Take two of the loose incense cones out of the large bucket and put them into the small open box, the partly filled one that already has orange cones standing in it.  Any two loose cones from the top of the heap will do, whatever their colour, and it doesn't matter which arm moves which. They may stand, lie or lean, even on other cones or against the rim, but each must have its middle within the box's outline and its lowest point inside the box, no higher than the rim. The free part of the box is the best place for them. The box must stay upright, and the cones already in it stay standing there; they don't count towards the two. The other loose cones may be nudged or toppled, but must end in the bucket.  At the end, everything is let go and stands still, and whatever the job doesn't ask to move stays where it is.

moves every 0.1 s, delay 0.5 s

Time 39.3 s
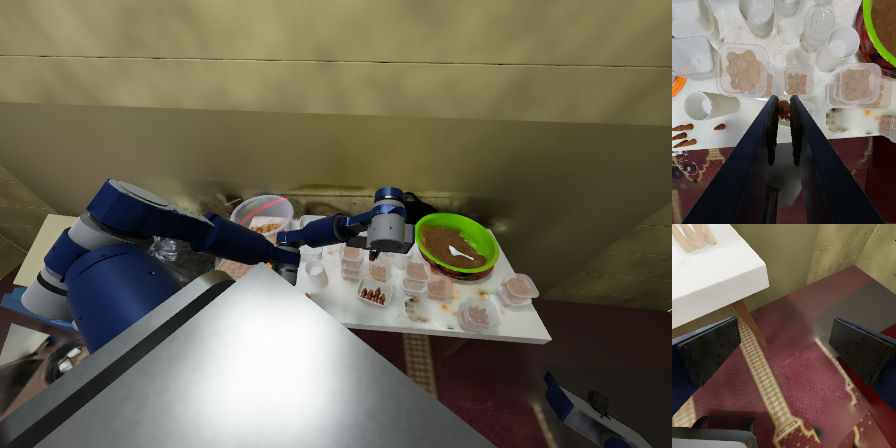C546 R655688280542568559581501441086e581636174 L529644352506594534599500484010e468612335 E539545

L501527503
L501527504e493510486
L500516502e497508487
L500504499
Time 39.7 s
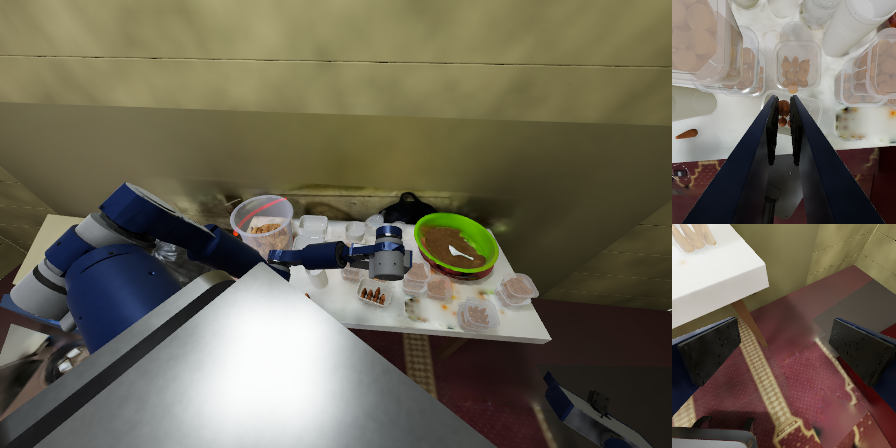C546 R655688280542568559581501441086e581636174 L530663351505594533599501484010e462620329 E539545

hold
hold
L502506500500503500500
L503513501501504500500
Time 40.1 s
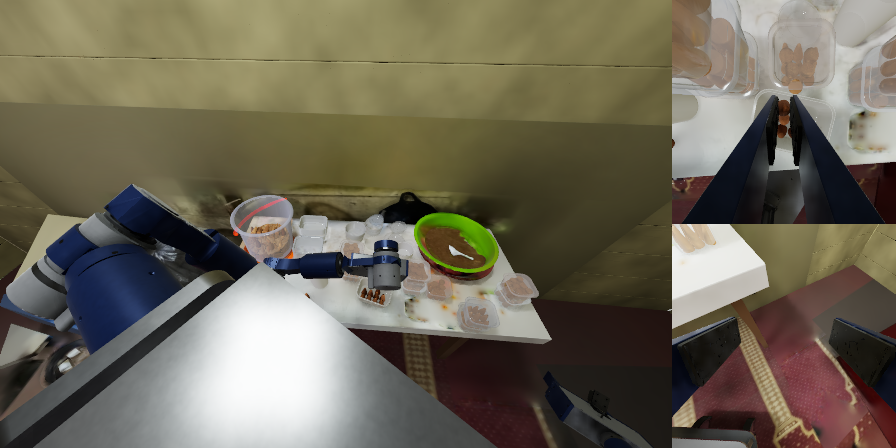C546 R655688280542568559581501441086e581636174 L530673353504594534599501484010e460623326 E539545

L502513502501503500500
L501511501500503500500
L501509501e498505489
L500508501e500506486
L500507499
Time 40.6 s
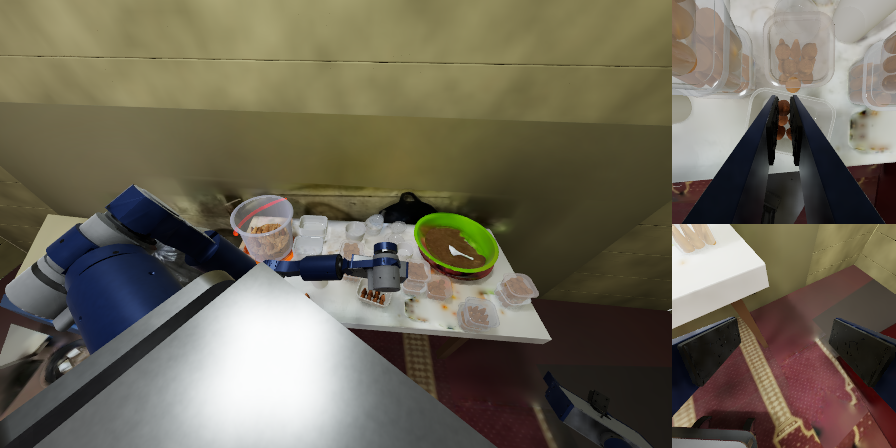C546 R655688280542568559581501441086e581636174 L531675353506594534598500482010e459624325 E539545

L500507500
L500504500500500500514
L500501500500500500506
hold
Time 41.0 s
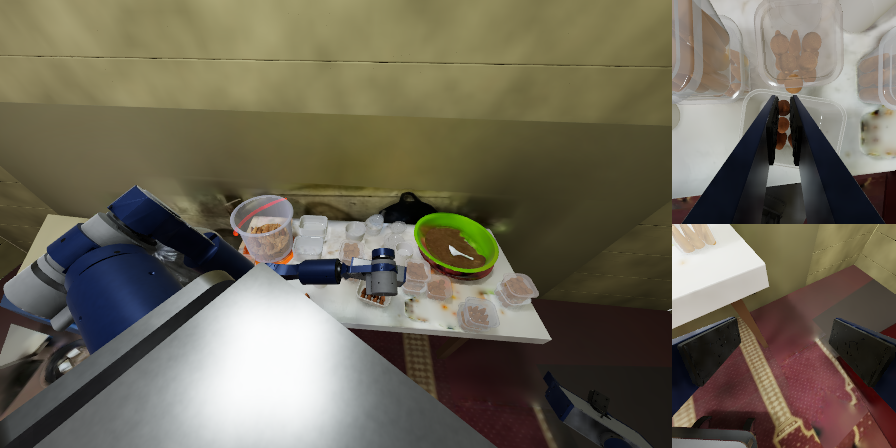C546 R655688280542568559581501441086e581636174 L532679354507594534598501479010e458626323 E539545

hold
hold
hold
hold
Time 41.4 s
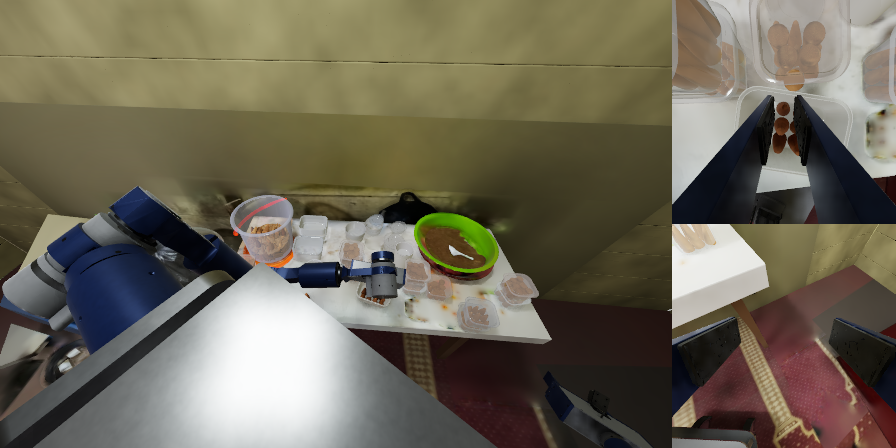C546 R655688280542568559581501441086e581636174 L532681354507594534598501479018e457626322 E539545

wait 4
L499490498
L499480497
L498475494500500500514
L498473493500500500514
L497467490500500500532e511499490
L496461488500500500527e514498488
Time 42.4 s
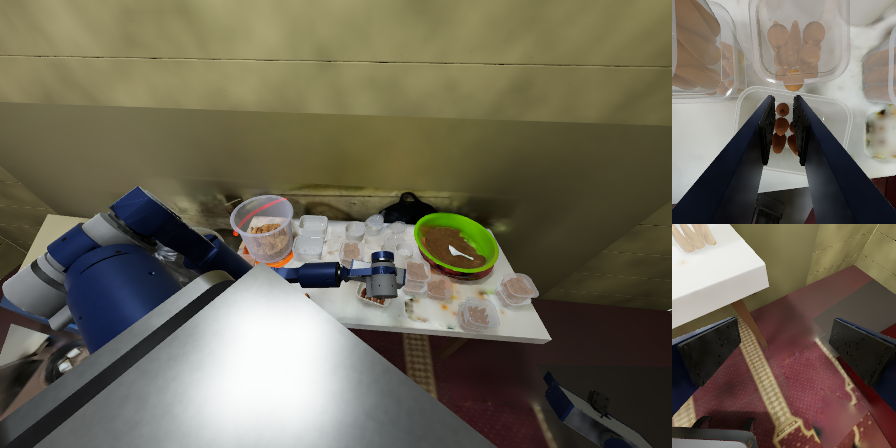C546 R655688280542568559581501441086e581636174 L531680353506594534598501479016e458626322 E539545

L495459487500500500536
L495459487500500500529
L498476492500500499509
L501493498
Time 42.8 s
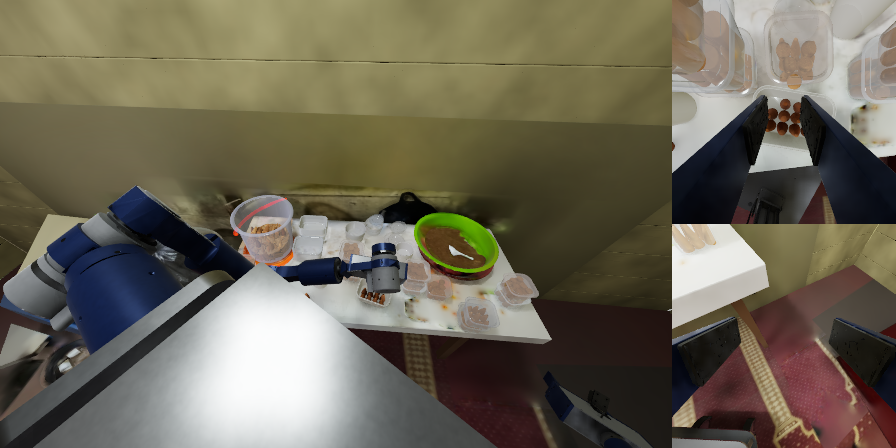C546 R655688280542568559581501441086e581636174 L530668351507594534598501478049e461625321 E539545

hold
hold
hold
hold
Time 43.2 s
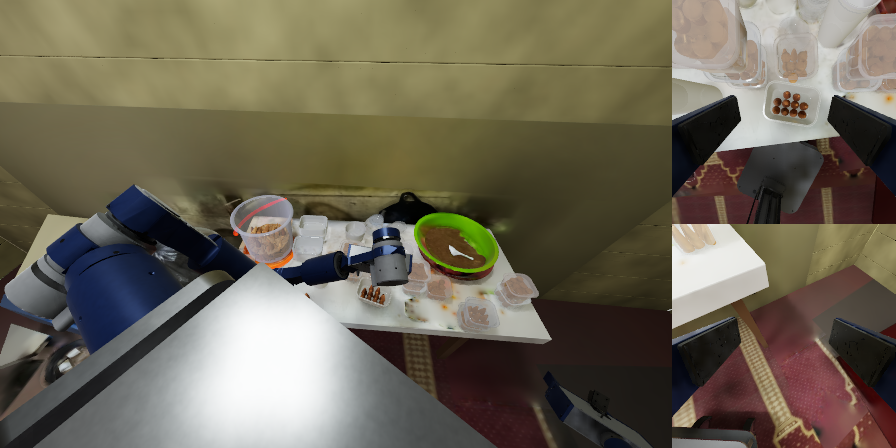C546 R655688280542568559581501441086e581636174 L529653346507594534598500479085e466623319 E539545

hold
hold
hold
hold
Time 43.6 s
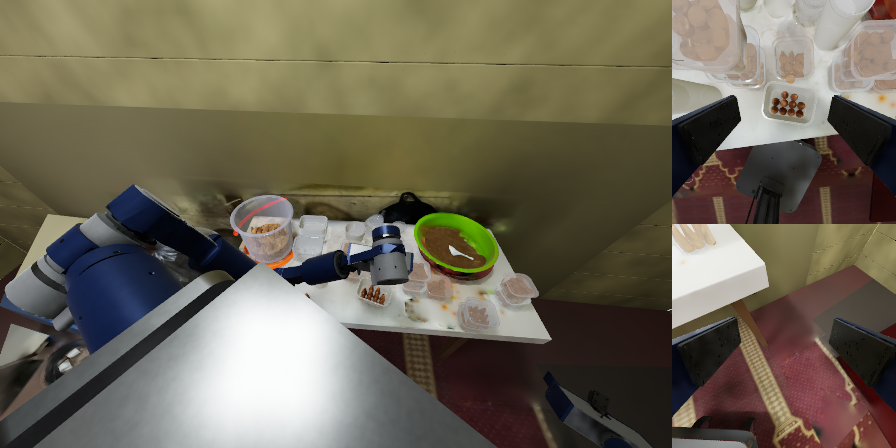C546 R655688280542568559581501441086e581636174 L529653346507594534598500479085e467623319 E539545

hold
hold
hold
hold
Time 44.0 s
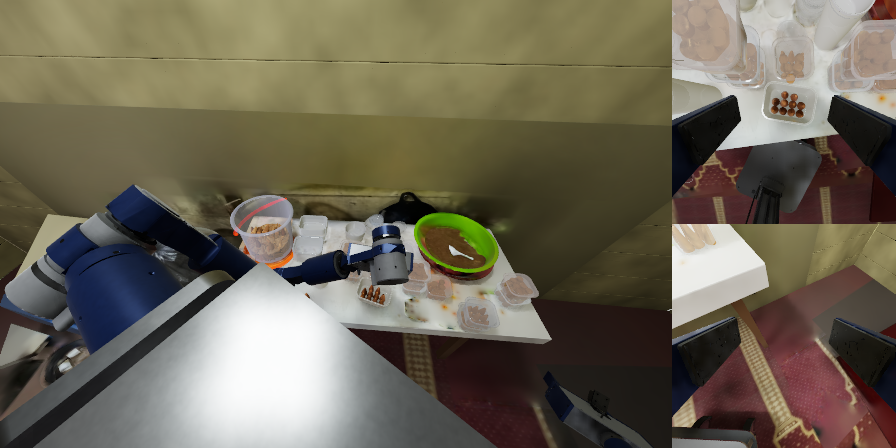C546 R655688280542568559581501441086e581636174 L529653346507594534598500479085e467623319 E539545

hold
hold
hold
hold
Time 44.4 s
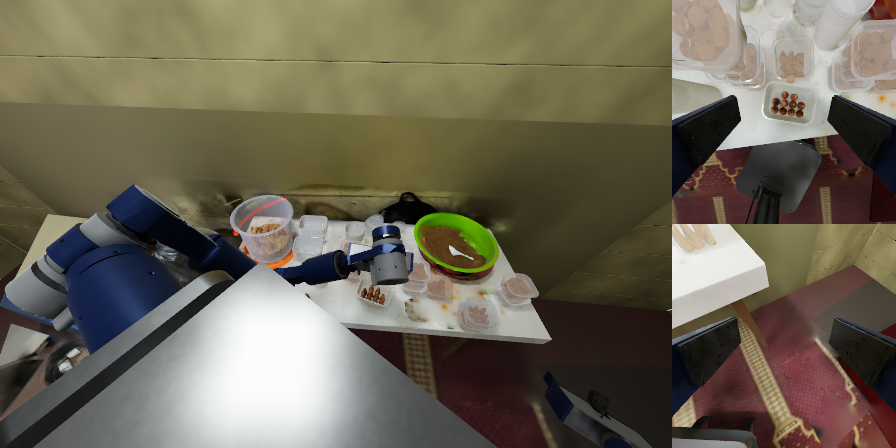C546 R655688280542568559581501441086e581636174 L529653346507594534598500479085e467623319 E539545

done
